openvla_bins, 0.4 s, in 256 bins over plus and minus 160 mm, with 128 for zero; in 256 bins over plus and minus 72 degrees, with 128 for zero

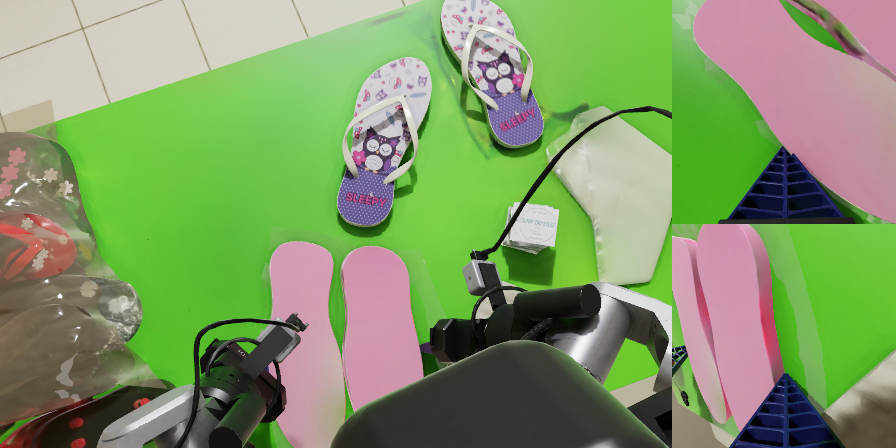R 122 169 1151, -58 9 81, 81 12 57, 0. L -100 186 1145, 22 -20 96, 74 67 -3, 0. Camera 1171, 0 -23 -97

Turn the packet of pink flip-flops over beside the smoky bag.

128 122 103 125 116 129 37 128 128 128 128 128 128 0
